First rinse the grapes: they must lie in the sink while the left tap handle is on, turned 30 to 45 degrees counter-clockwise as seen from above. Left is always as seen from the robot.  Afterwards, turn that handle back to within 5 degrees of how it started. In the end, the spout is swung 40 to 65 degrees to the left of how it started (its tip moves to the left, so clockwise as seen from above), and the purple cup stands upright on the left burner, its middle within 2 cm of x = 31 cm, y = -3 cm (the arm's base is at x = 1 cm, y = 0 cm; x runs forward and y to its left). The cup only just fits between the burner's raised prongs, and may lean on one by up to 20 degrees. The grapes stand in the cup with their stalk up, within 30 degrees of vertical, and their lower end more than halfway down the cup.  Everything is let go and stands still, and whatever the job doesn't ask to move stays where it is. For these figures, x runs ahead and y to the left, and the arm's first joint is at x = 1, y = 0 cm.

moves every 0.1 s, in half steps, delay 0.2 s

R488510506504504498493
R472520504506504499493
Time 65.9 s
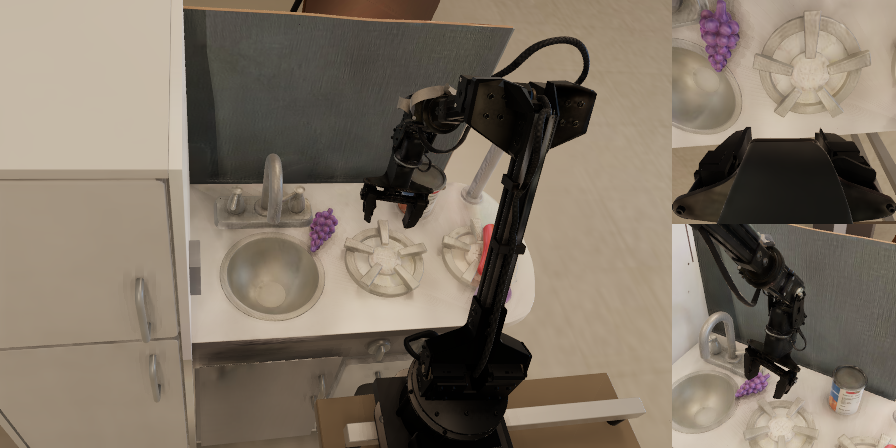C551 R547662378495597476400494500052

R446542515514512495495
R420560522519518494500
R406570522520516493500
R404570520519516492500
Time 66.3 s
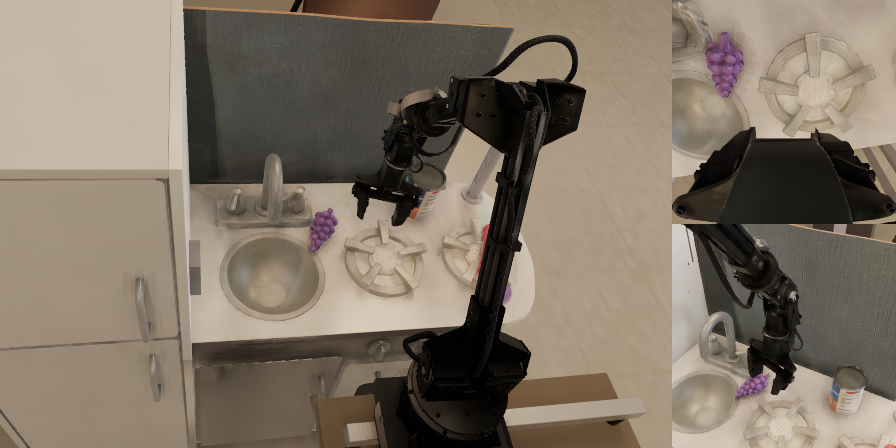C551 R543667382495599487401497511045

R426556509512508491500
R446540499506500492500
R471520495
R486510492
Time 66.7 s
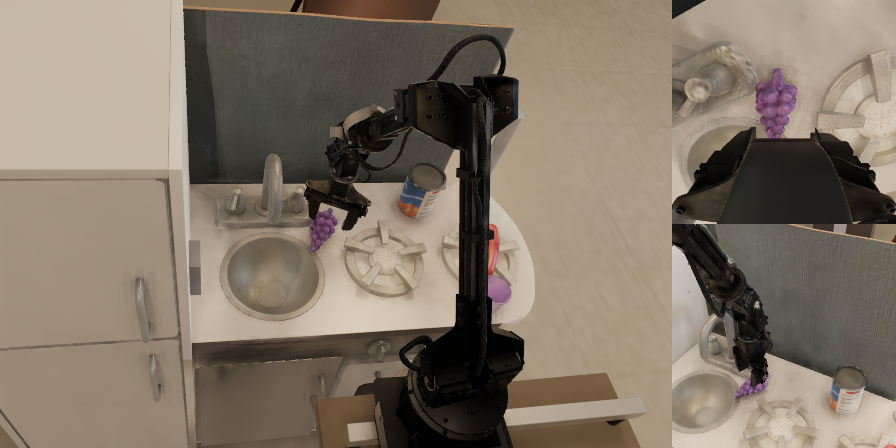C551 R528678388498600500404498526045

R493506492
R493504492
R495504494
R496504492
R498504493
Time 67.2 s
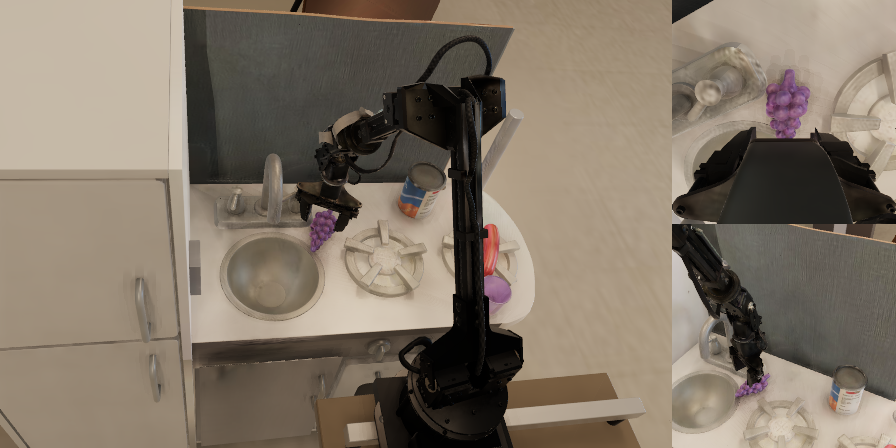C551 R526679388499600501404499527045

R496502495
R498502496
hold
hold
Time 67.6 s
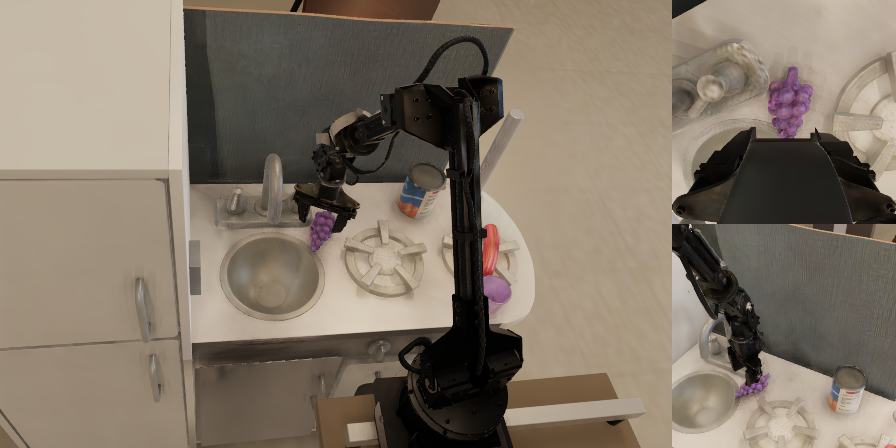C551 R525679388500600501403499525045

hold
R504508498
R504518498
R504530501
R506534499
R506532499
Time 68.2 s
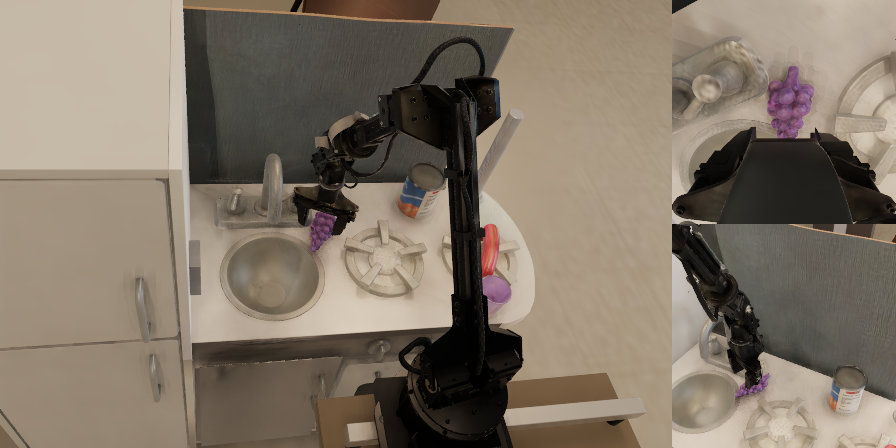C551 R525682387500600501403500525045

R505518504
R504514505
R502514507
R504514505
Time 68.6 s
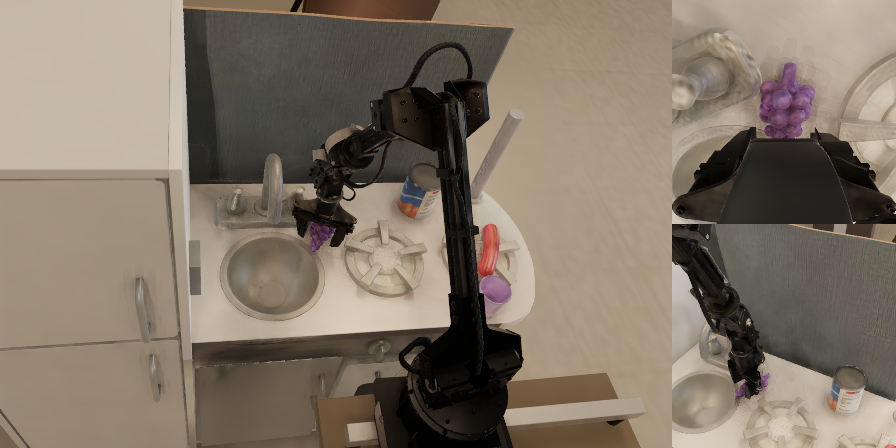C551 R526687386500600500403500525045

R502514504
R501510506
R501510506
R504512505
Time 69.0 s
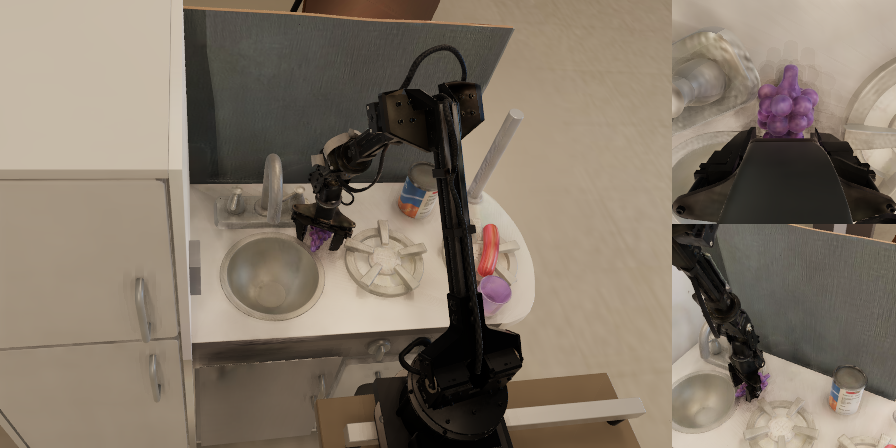C551 R526690386500600500403500525045

R502508504502500501460
R502502504502500501460
R501498506502502501466
R502500504502502501466
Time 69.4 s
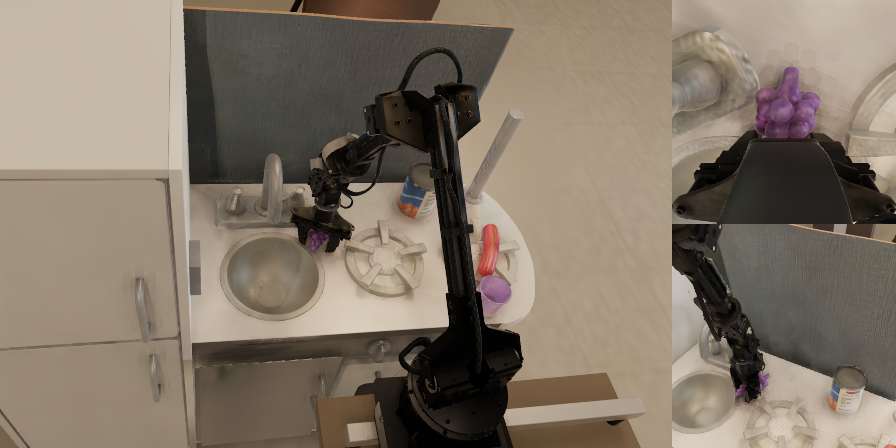C551 R526692386500600500403500525035

R502498504502502501466
hold
hold
hold
hold
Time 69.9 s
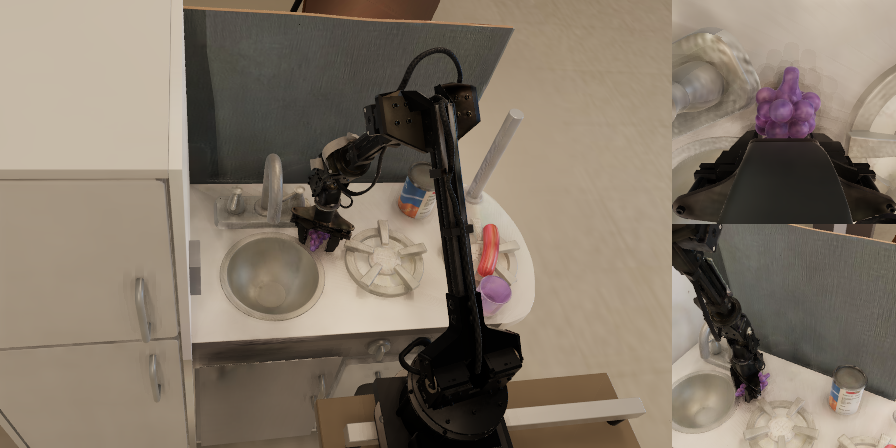C551 R525692387500600501403500525035

R498488499
R498478496
R498458489500506500490
R498440483499512502490
R496448475500534503490
R496462469502552504490
R492480461502566507490
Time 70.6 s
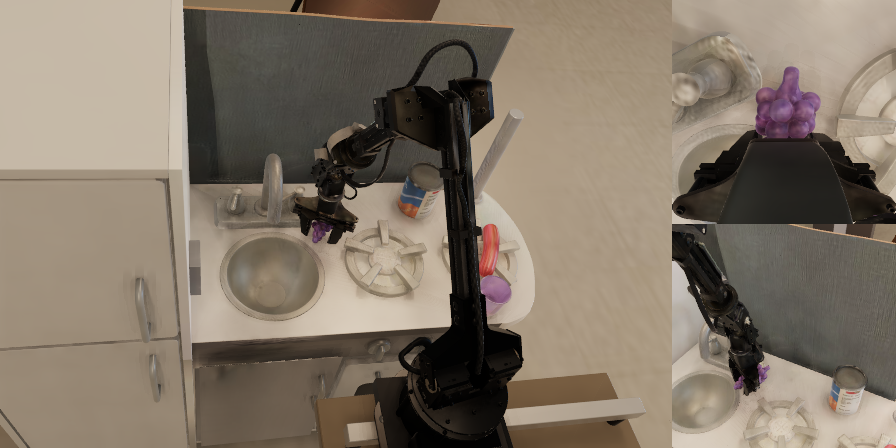C551 R526684386499600502405499531035

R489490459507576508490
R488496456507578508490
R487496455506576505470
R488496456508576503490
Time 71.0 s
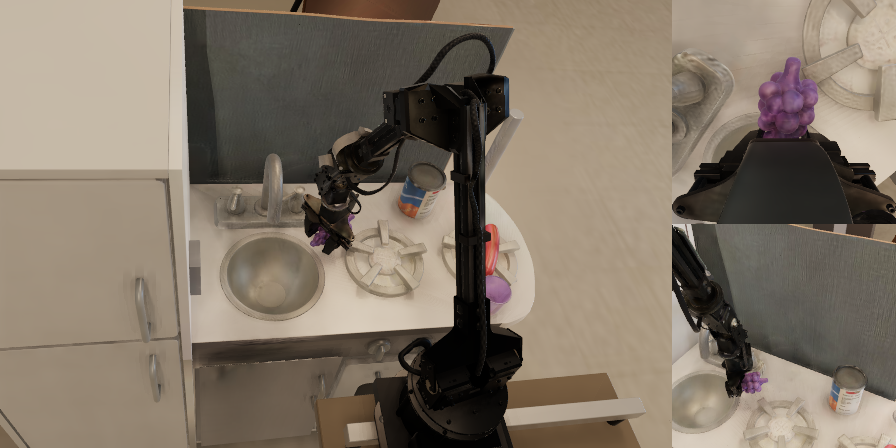C551 R525681379497600506433493574021

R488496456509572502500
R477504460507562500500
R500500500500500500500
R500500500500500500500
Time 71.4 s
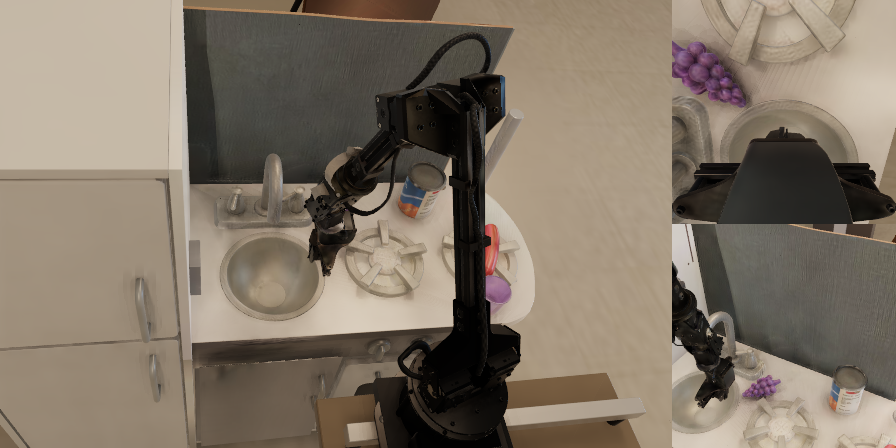C551 R524681371499599513488487598000

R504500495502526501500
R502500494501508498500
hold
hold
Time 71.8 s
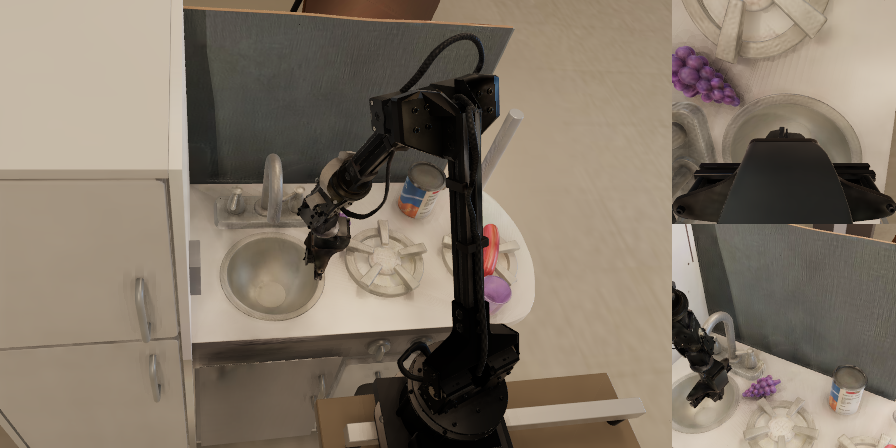C551 R523681370499599514494486599000

hold
R505500506496490499540
R510498517494482501540
R517496540491466498539
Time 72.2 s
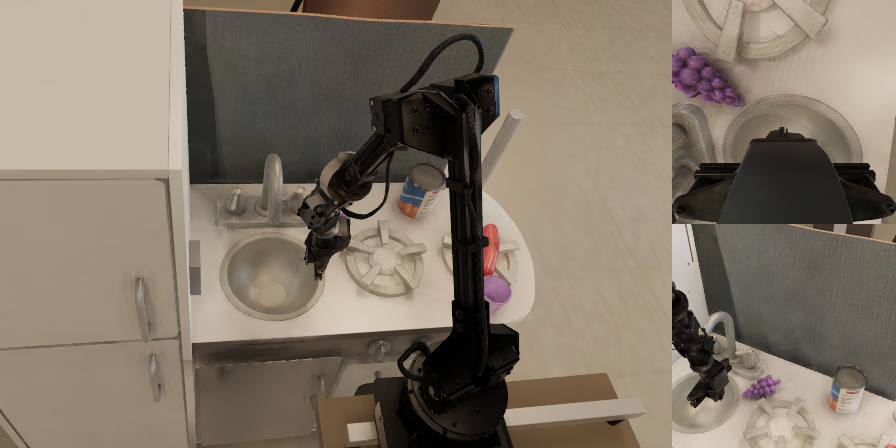C551 R523681370499599514490486598005

R527496561487452498519
R533496575485444496507
R540496580485440494500
R538496576486444492500
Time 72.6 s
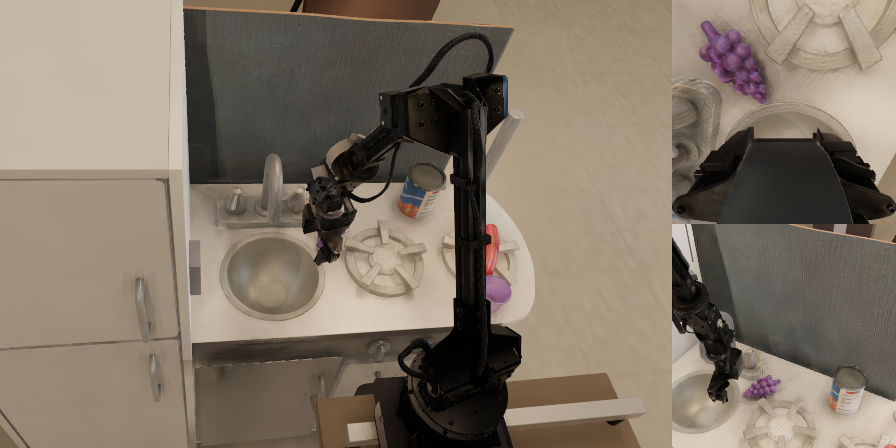C551 R525680378498600508456492589049

R534498571488446493500
R527500551492462494500
R520502533495476494500
R513502512495488496500
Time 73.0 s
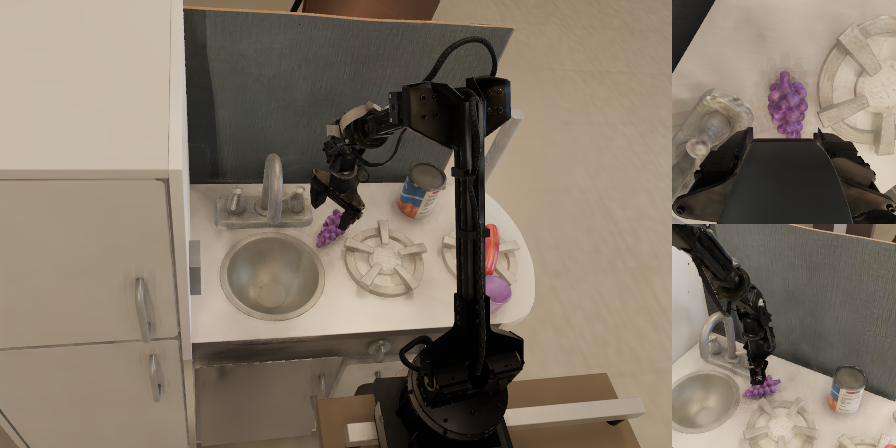C551 R530678392502600499423502564049

R506502505
R506500502
R506500499
R506500499
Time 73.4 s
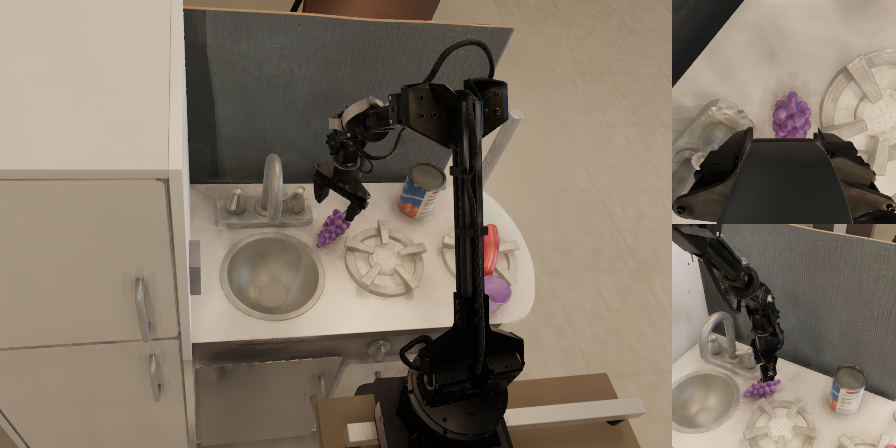C551 R531678395504600498418504558049

R506502499
hold
hold
hold
hold
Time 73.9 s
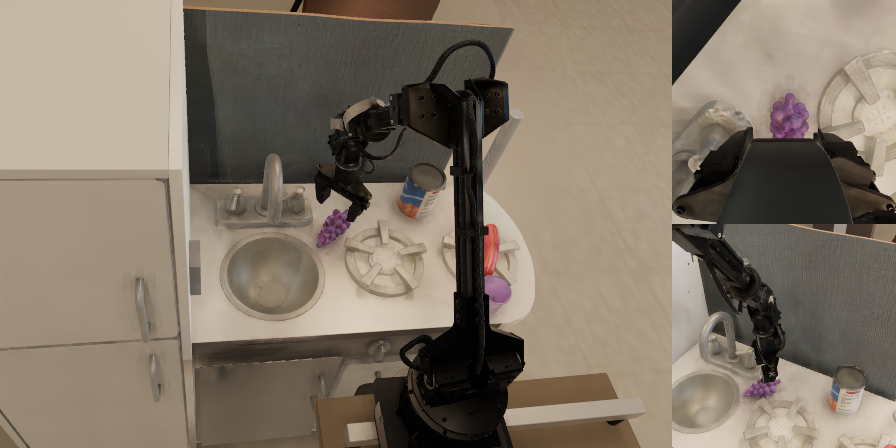C551 R532679395504600498419505558049

R500508500
R499514502
R503528502
R502534504502502501500
R500528503
R502522501
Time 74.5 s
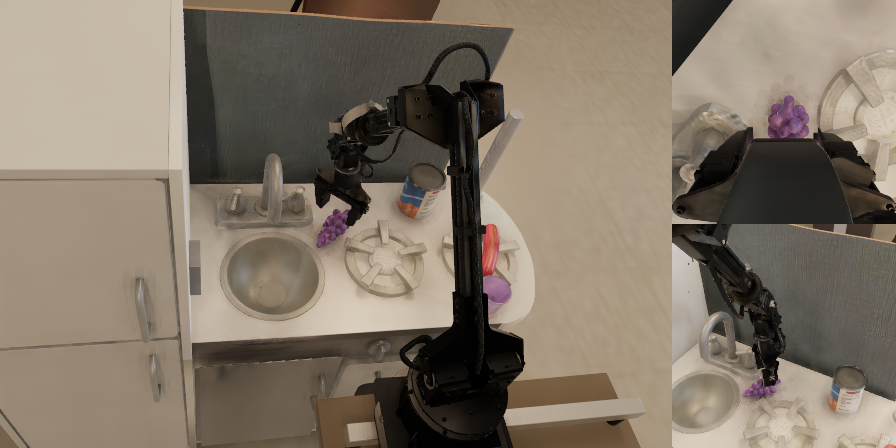C551 R532682395504600496419506558049

R501520506
R500520503
R499516502
R499514502
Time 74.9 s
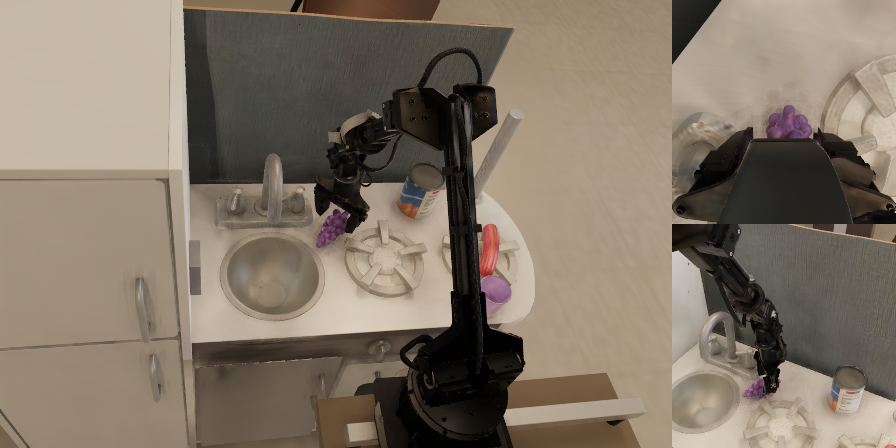C551 R533687395504600496419506558049

R499514502
R499514502
R499510504
R499510504
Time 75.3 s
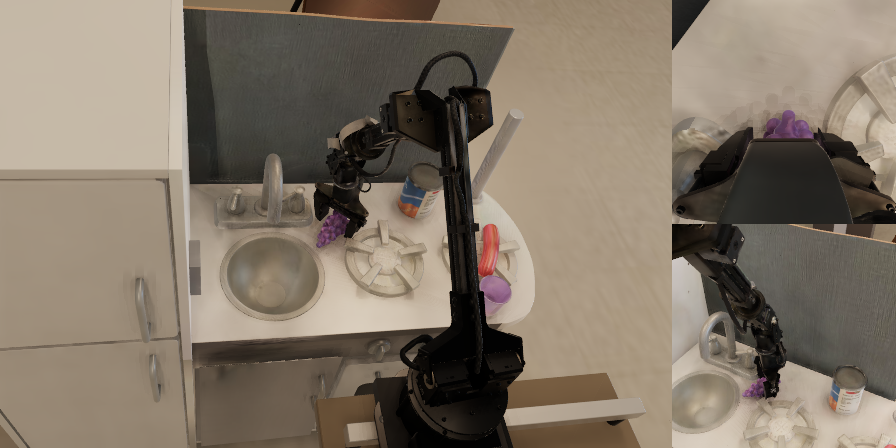C551 R533689395504600496419506558049

R499506504504500501460
R499502504504500501460
R498500503502500501463
R499500502502500501463
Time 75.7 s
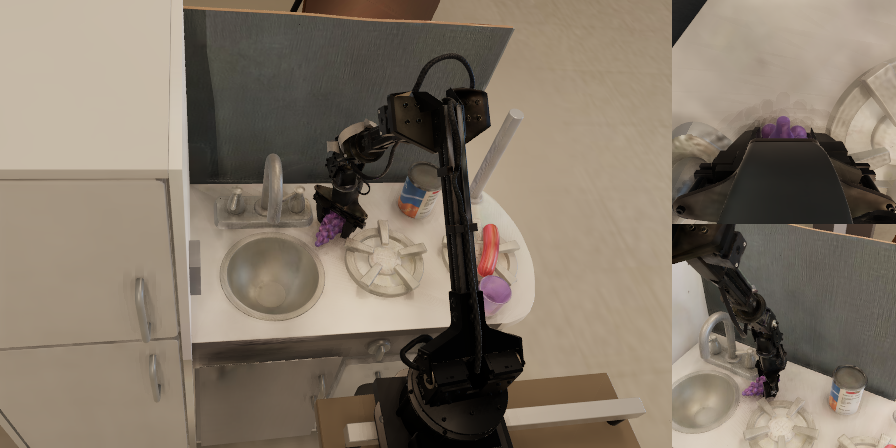C551 R533691395504600497419505558038

R499500502502500501463
hold
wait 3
R500492500
R497484498
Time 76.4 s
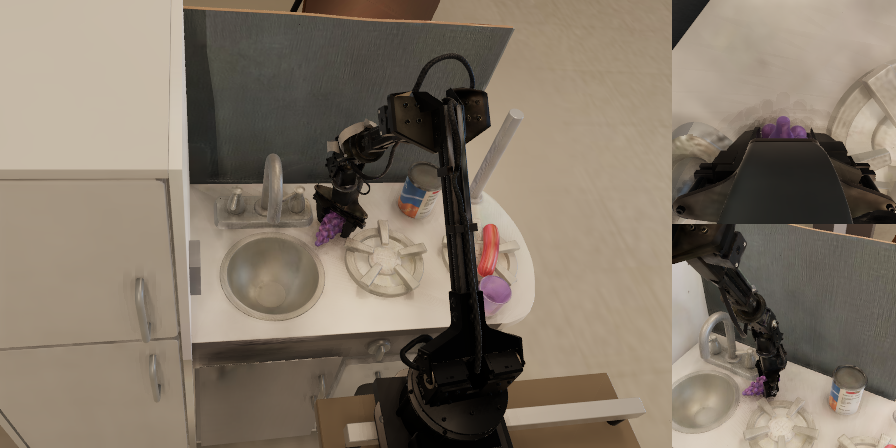C551 R533691395504600497419505558038

R496466499
R492450497500502500490
R487448480502518501490
R481452468503530502490
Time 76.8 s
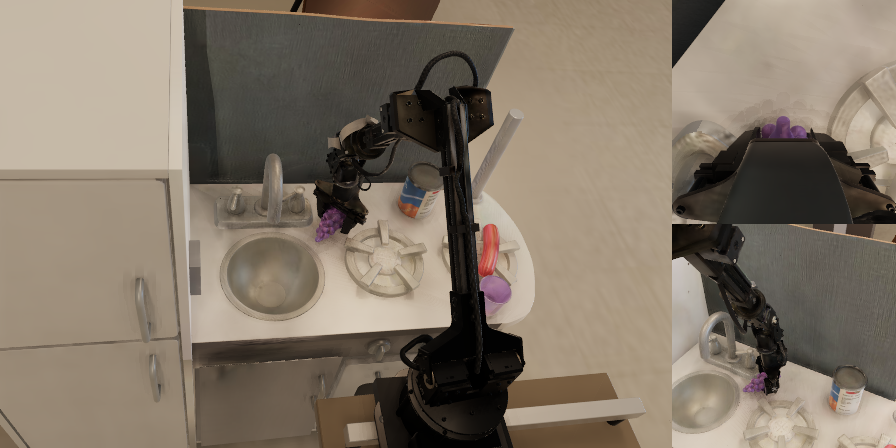C551 R533688396503600499419504558038

R474468448505548506490
R465482436511564508490
R459490424510568507490
R456492419511570506490
